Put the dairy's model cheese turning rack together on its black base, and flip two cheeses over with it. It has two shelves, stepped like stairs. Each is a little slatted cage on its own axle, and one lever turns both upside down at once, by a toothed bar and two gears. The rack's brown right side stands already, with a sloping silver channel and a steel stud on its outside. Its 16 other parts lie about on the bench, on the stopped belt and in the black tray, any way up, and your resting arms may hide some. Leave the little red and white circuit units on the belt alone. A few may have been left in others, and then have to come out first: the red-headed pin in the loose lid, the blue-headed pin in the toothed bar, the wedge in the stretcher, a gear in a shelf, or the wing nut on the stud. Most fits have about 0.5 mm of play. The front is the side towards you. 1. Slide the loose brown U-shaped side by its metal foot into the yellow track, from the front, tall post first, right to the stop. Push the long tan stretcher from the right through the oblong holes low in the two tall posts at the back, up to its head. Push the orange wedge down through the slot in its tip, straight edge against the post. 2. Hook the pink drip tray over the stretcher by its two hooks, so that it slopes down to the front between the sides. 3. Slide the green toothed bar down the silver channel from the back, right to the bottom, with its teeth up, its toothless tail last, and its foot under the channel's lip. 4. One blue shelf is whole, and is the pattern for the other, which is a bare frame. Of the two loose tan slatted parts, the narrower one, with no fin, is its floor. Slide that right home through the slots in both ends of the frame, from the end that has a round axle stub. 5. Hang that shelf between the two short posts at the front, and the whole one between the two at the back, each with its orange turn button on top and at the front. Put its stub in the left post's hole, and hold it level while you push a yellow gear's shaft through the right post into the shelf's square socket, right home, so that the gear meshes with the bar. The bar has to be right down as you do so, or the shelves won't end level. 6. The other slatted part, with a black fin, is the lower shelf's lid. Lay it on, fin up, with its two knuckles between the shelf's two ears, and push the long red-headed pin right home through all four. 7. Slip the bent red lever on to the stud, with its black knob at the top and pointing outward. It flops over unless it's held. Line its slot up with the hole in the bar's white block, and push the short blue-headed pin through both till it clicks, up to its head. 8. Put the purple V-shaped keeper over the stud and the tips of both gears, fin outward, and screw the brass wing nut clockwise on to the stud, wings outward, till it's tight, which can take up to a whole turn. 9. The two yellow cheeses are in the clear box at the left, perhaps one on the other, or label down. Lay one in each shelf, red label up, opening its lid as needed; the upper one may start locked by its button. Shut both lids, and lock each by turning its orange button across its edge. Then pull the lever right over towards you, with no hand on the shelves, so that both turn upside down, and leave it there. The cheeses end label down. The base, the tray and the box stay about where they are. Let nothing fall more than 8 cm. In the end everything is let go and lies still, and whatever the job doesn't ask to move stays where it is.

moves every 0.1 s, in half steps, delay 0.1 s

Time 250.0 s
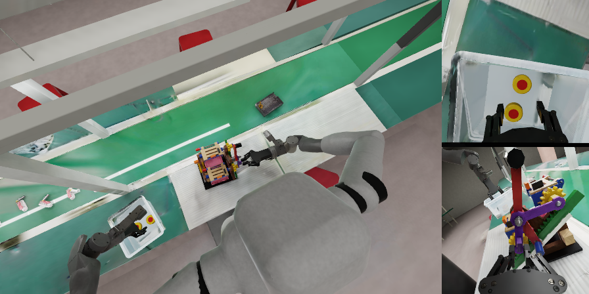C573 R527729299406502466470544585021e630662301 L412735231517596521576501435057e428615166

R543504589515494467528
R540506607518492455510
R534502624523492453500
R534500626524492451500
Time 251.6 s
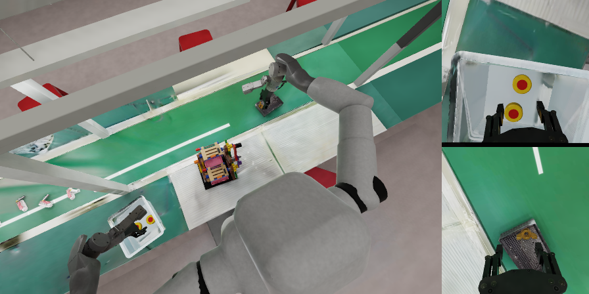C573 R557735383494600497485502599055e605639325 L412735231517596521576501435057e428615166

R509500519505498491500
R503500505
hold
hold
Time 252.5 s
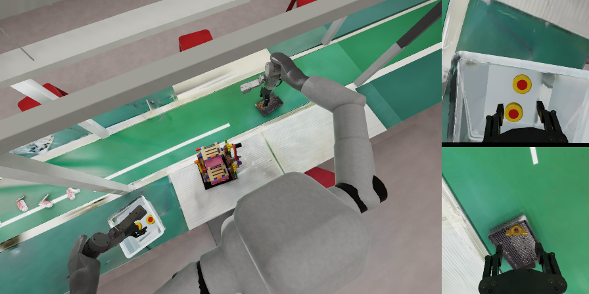C573 R559737387500600501484500599055e600640326 L412735231517596521576501435057e428615166

R500544494
R499540496
R499528497
R499516497
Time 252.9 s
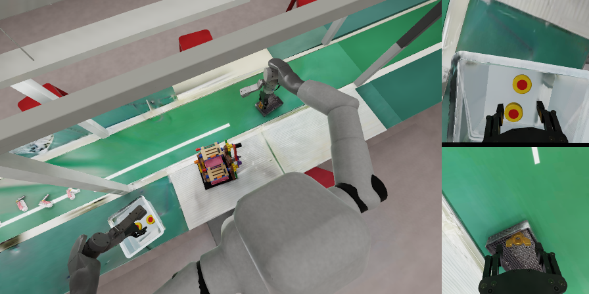C573 R559745386501600500483500599055e597644325 L412735231517596521576501435057e428615166

R498508499500500500460
R498504499500500500460
R499504497500498500460
R501504498500500500460
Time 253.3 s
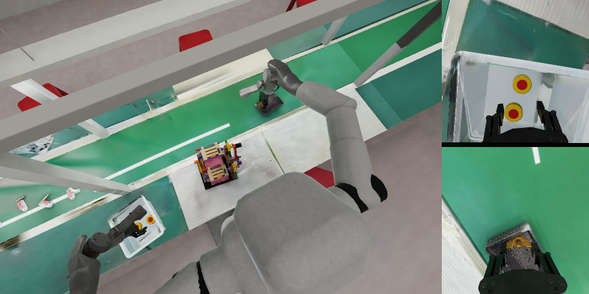C573 R559746386501600500483500599041e597645325 L412735231517596521576501435057e428615166

R501504498500500500460
R501504498500500500460
R499504497
R499504497
R501504498
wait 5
R501482498
R499462497
R493444483494502511490
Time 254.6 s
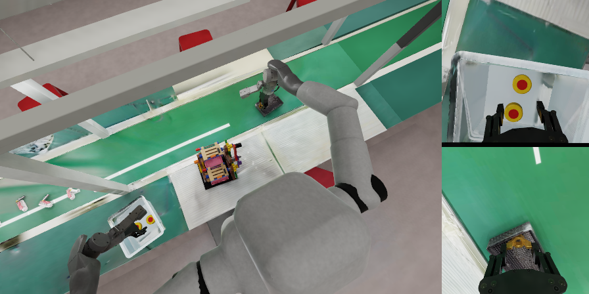C573 R559744385501600500483500599041e599644325 L412735231517596521576501435057e428615166

R489442463486506523490
R484450436476512536490
R476460417471514545490
R478474403468512549490
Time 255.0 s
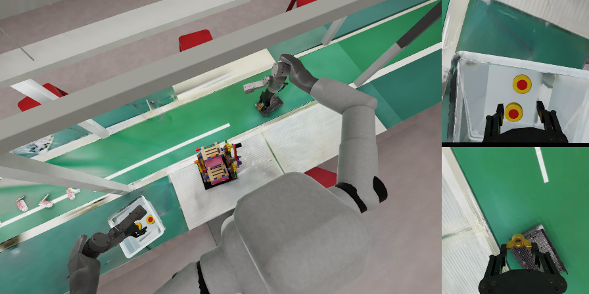C573 R555734375480597488488510599041e611640323 L412735231517596521576501435057e428615166

R480480397468510549490
R481482395467508551490
R479484393467506551490
R480488389469508551490
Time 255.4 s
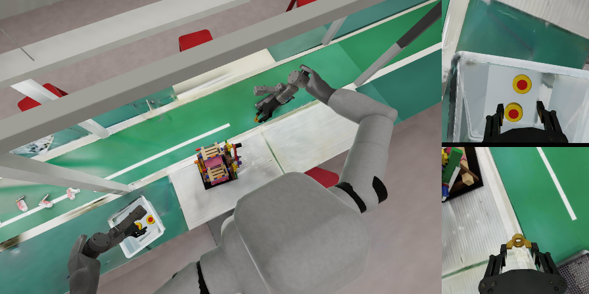C573 R549728354445577469488529595041e626643315 L412735231517596521576501435057e428615166

R477486386471510552490
R480488383474510550490
R479486380473510552490
R479486380474510550490
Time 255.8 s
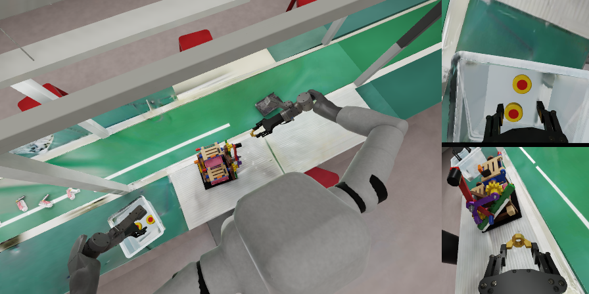C573 R542723332418542462480541589041e635648306 L412735231517596521576501435057e428615166

R479488380476510549490
R480490397480508542490
R481494414483506533490
R474496448493504517490
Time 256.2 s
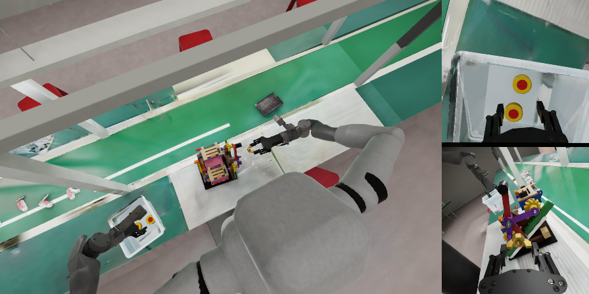C573 R537720311406507465472545585042e637654300 L412735231517596521576501435057e428615166

R470500470
R480496491e498512493
R493496496e500510492
hold
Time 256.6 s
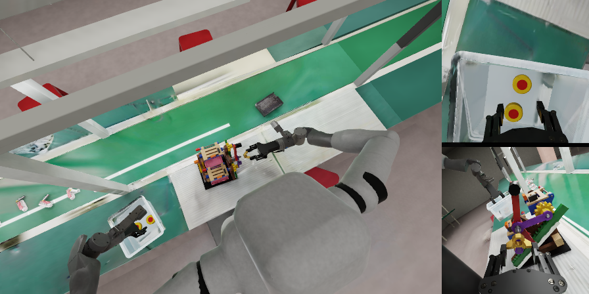C573 R533720305406502466471546584042e637657299 L412735231517596521576501435057e428615166

hold
hold
hold
R496500499499500502490
R494500500
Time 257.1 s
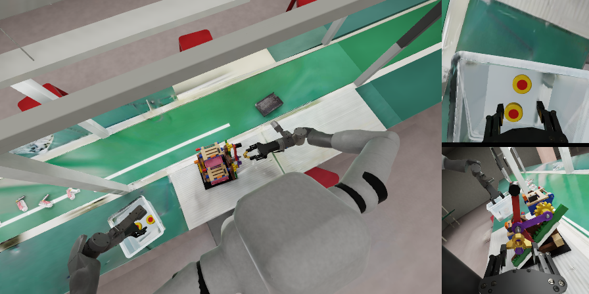C573 R533720305406502466471546584042e637658298 L412735231517596521576501435057e428615166

R496500501
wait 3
R496500501
R492500500501502503490
R490500499
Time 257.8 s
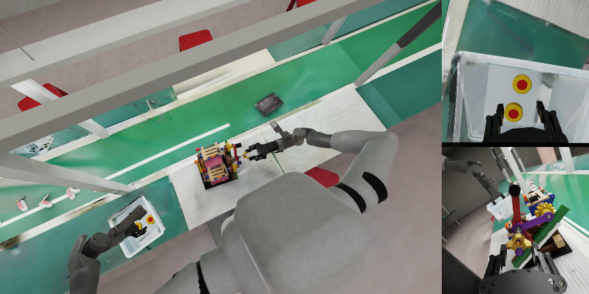C573 R532720305406501466470546584042e636658298 L412735231517596521576501435057e428615166

R489500496
R490500497
R489498496
R489500496
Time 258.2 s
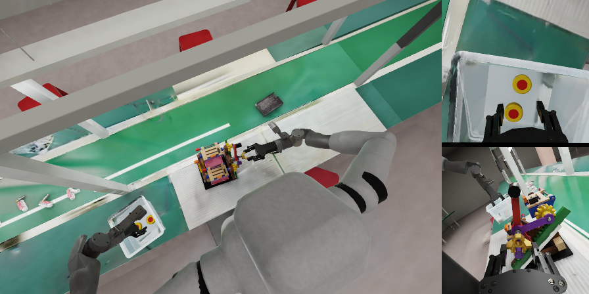C573 R530720305406500467471545584042e636659298 L412735231517596521576501435057e428615166

R489500496
R489500496
R489498496
R500500500
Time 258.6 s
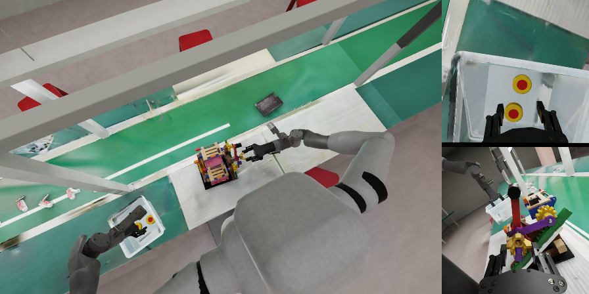C573 R528720304406500467471545584042e635660299 L412735231517596521576501435057e428615166

R500500500
hold
hold
hold
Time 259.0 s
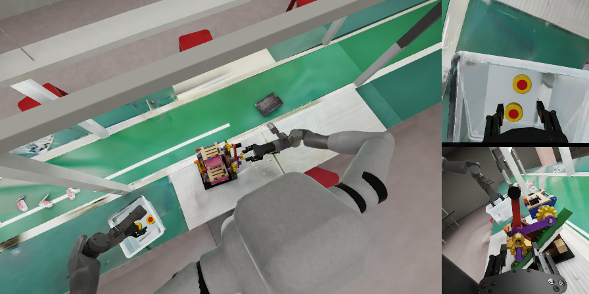C573 R528720304406500467471545584042e635660299 L412735231517596521576501435057e428615166

R499498502
R501494504
R501494504
R501496503
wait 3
R496500499
R494500498
R492500498
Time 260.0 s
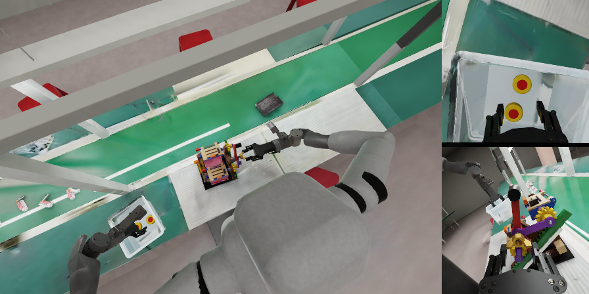C573 R528719304406500467471545584042e635660299 L412735231517596521576501435057e428615166

R490500497
R492500498
R496500499
hold
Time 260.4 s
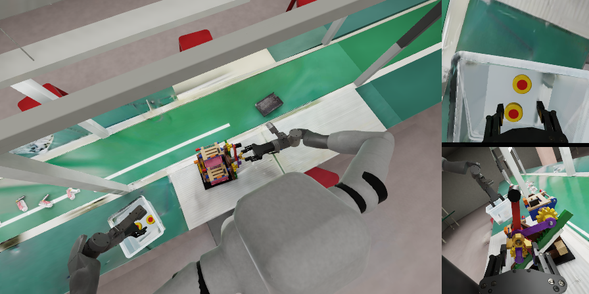C573 R527719304406500467471545584042e635660299 L412735231517596521576501435057e428615166

hold
R498500499492502498490
R498498499483502495490
R500498500481500494490
R502498501483500495490
R502498501475500492490
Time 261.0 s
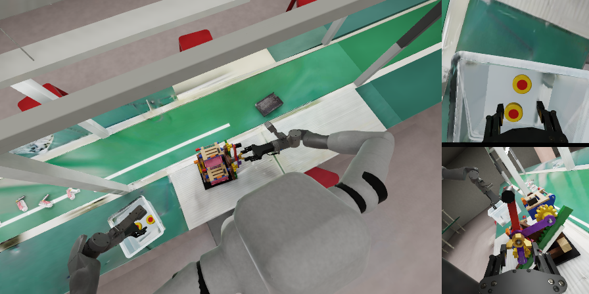C573 R527719304405500467473556579042e635660299 L412735231517596521576501435057e428615166

R500498500466500489490
R500498500464500489490
R502498501466500489490
R502498501453500483490
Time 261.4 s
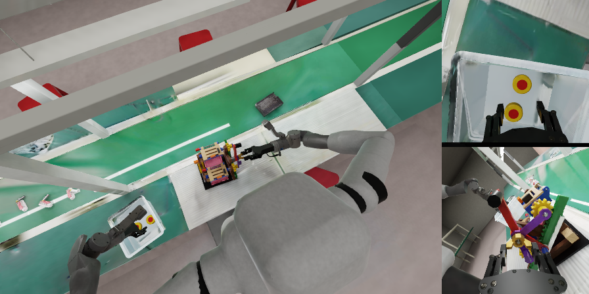C573 R526719304405500468478575563042e635659299 L412735231517596521576501435057e428615166

R502496501440500479490
R500496500436500478490
R500498500436500478490e505504491
R500496500436500478490e506506489
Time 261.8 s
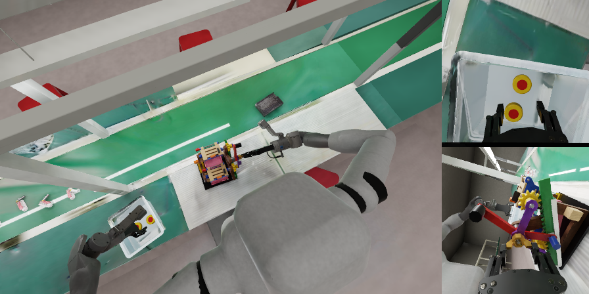C573 R526719303405500468493597523042e635658300 L412735231517596521576501435057e428615166

R502496501435502480490
R502498501435500480490
R499498502435500480490
R499496502438500478490
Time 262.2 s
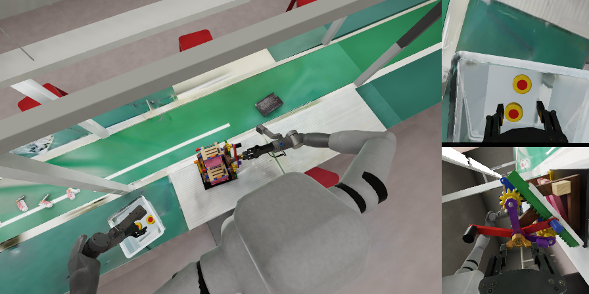C573 R526719303405500468509596474042e636659299 L412735231517596521576501435057e428615166

R499496502436500478490
R501498503464498489490
R502498501494498498490
hold
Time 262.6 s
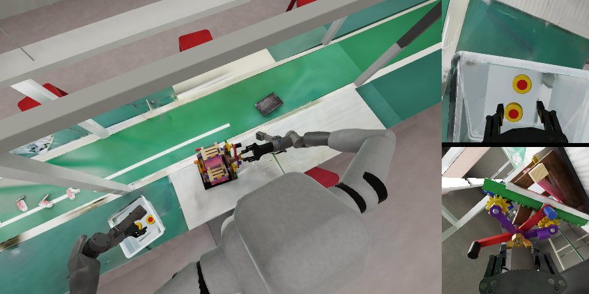C573 R526718303406500467520580444042e635658300 L412735231517596521576501435057e428615166

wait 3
R499498502500500500514
R499498502500500500512
R499500502500500500510
R502502501
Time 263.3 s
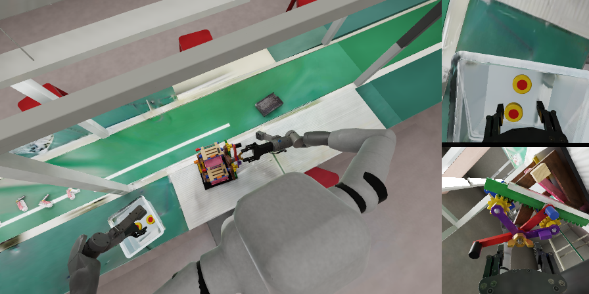C573 R526718304405500467520580444051e635658300 L412735231517596521576501435057e428615166

hold
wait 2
R521502507
R542502513
R534504513520502502483
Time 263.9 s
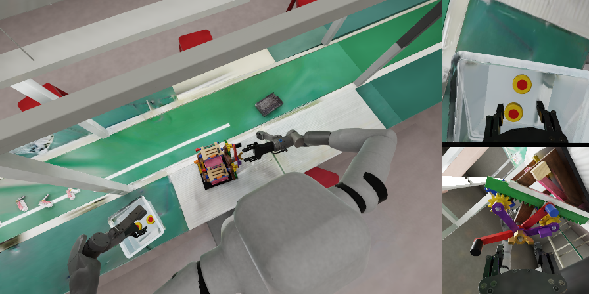C573 R528717304406500467520580444052e636657300 L412735231517596521576501435057e428615166

R517504505541502504483
R508496502553500506489
R508494500558498508500
R506494500560498508500
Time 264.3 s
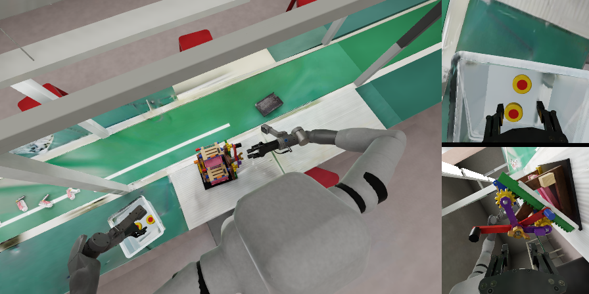C573 R532718306406507468517595472036e639653298 L412735231517596521576501435057e428615166

R504498499558496508500
R503498499558494510500
R500496500558496510500
R501498498558496510500
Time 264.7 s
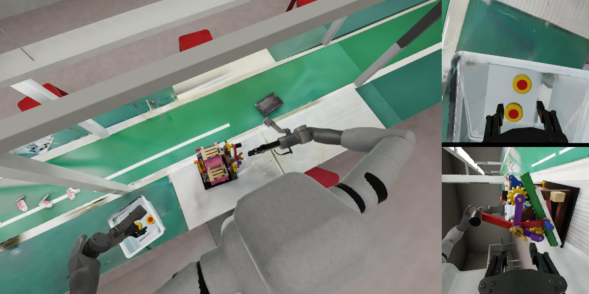C573 R533717306406516470511598517036e643649297 L412735231517596521576501435057e428615166

R503500497560494510500
R503500497560492510500
R503500499558492508500
R501500498558492510500
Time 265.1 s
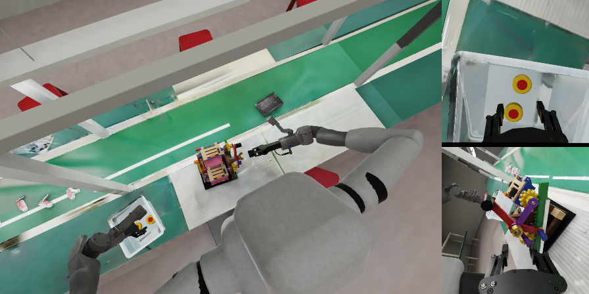C573 R533717306406522473502581558036e645646295 L412735231517596521576501435057e428615166

R501500498558492510500e511496485
R501502498558492510500e511498485
R503500499557492512500
R503500497557492512500
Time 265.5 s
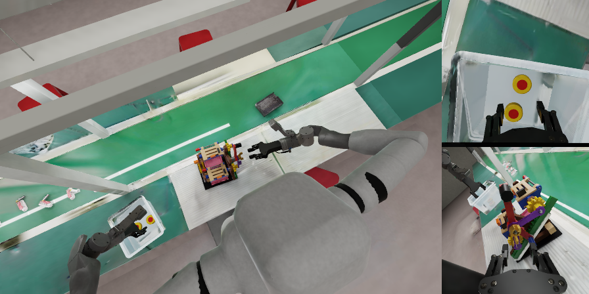C573 R533717306406526477492548588036e647645293 L412735231517596521576501435057e428615166

R503500497558490510500
R501500496558490510500
R501498498557490512500
R503498497555488511500
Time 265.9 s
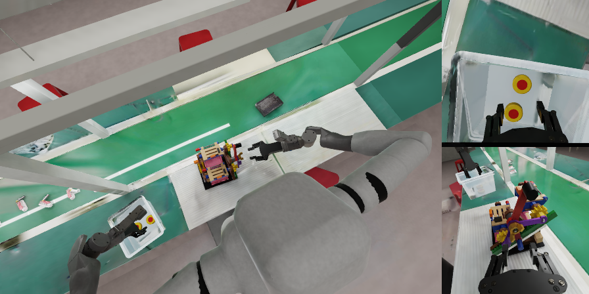C573 R534718306406528483483504598036e648643292 L412735231517596521576501435057e428615166

R504498499555488511500
R503498499555488513500
R503498499557486514500
R503500499557486514500
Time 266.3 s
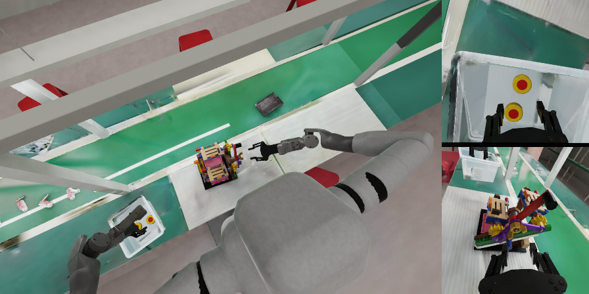C573 R534717306405527485475461588036e648643292 L412735231517596521576501435057e428615166

R501500498555486513500
R501500498554486515500e502518486
R500500500554486515500e503522484
R501502498552488514500
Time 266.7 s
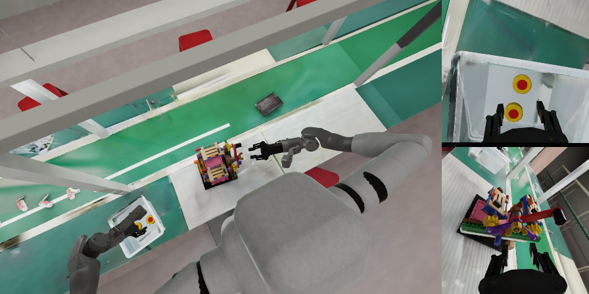C573 R534717306404523486473425560036e648645290 L412735231517596521576501435057e428615166

R500504500554488515500
R500504500553488517500
R499504502553488519500
R497506501553486519500
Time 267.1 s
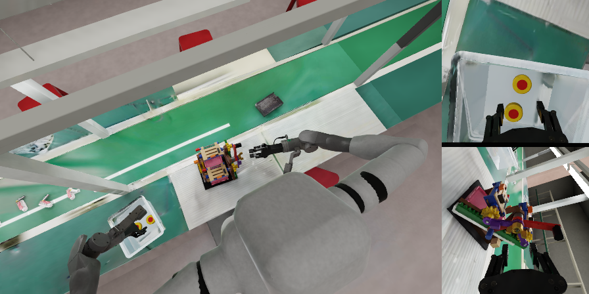C573 R534717306403518484479404521036e648649289 L412735231517596521576501435057e428615166

R497504501553488519500
R497504501555488519500
R497504501554488521500
R493504502554488521500
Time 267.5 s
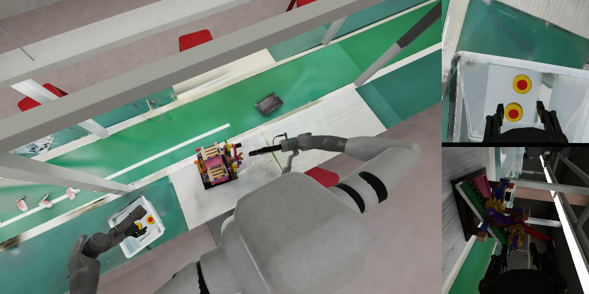C573 R534718306403511480494403478036e646653288 L412735231517596521576501435057e428615166

R491504503554488521500
R491502503554486523500
R489504501551486524500e479540493
R489502503544490520500e481538494
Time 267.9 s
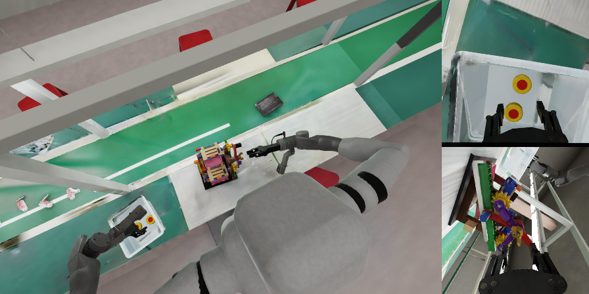C573 R532718306404504473513420441036e643659289 L412735231517596521576501435057e428615166

R489504501538492518500
R492504498527494513500
R494502500518496510500
R497502501509498505500
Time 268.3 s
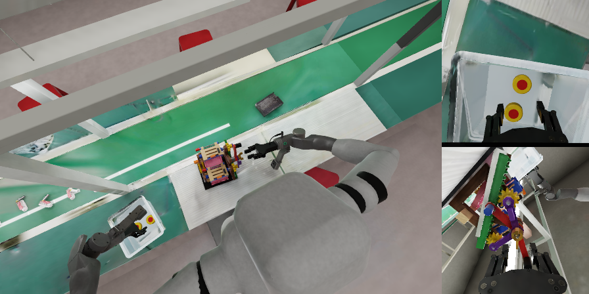C573 R531718305405500468526439425036e640665288 L412735231517596521576501435057e428615166

hold
hold
hold
R494502498496500499500
R490502497494500498500
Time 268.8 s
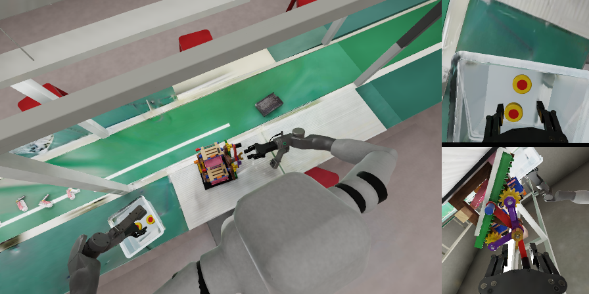C573 R530719305406500467527441424036e639666288 L412735231517596521576501435057e428615166

R482502492487500496500
R474502488482500492500
R467500485487498496500
R465500485494498498500
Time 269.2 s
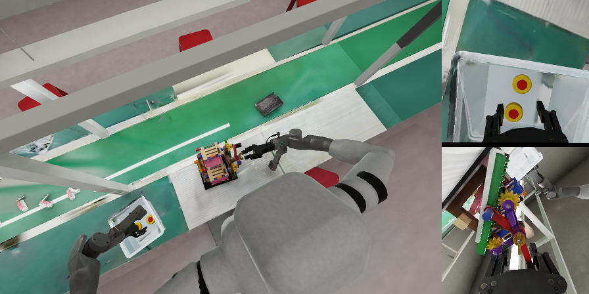C573 R526719304405500467524434429036e638667288 L412735231517596521576501435057e428615166

R474500488
R487500489
R494502494498500499465
R497500495498500499465
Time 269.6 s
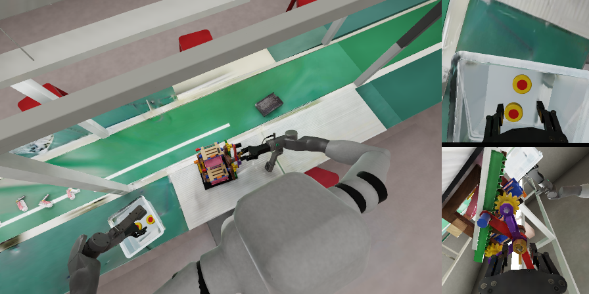C573 R522719303406500467525433430029e636669288 L412735231517596521576501435057e428615166

R499502497498500499478
R499502497498500499479
R501502498498500499479
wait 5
R501502498493500496490
R501502498485500493490
R501502498482500492490
